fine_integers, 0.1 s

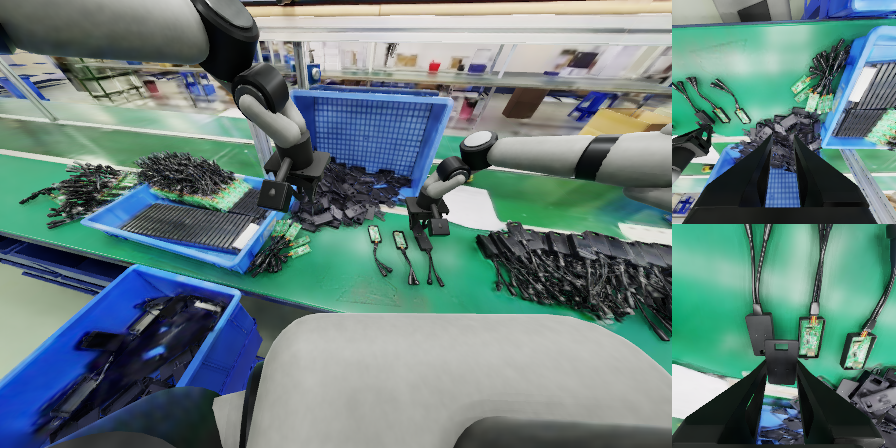R 461 -188 64, 2 -3 -100, 1 100 -3, 34. L 381 124 237, 15 -4 -99, 25 97 0, 26. Base. Camera 62 61 482, 70 0 -72, 1 -100 0
46126,-18825,6406,197,31227,-456,3351,38060,12449,23737,3813,29574,-359,2582,0,0,0

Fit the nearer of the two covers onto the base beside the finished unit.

46225,-18596,6299,224,31205,-445,0,38061,12447,23816,3823,29571,-348,2634,-1,-1,2
